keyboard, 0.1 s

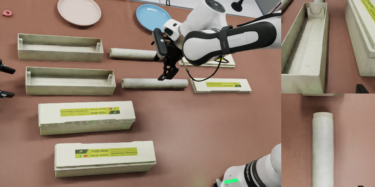R 326 773 637, -16 99 -1, -21 -2 98, 88. L -174 823 497, 87 46 19, 21 0 -98, 89. Camera 892, 27 80 53, 95 -32 0

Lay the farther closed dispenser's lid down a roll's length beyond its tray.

R> a11 r1 s9 L> d3 r2 s13
